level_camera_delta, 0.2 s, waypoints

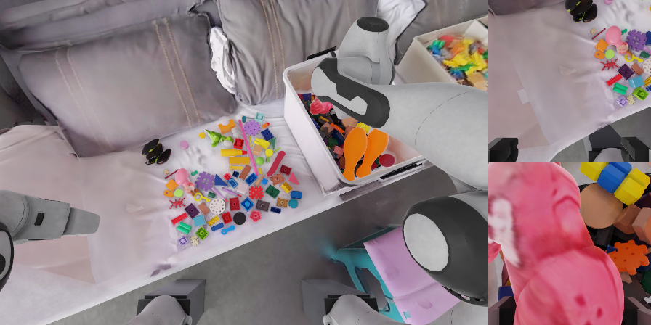R 289 640 466, 1 100 0, 21 -1 -98, 67. L -407 527 46, -1 100 1, 100 1 -3, 78. Camera 849, 0 94 35, 100 0 0

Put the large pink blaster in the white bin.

R499507502500500500459
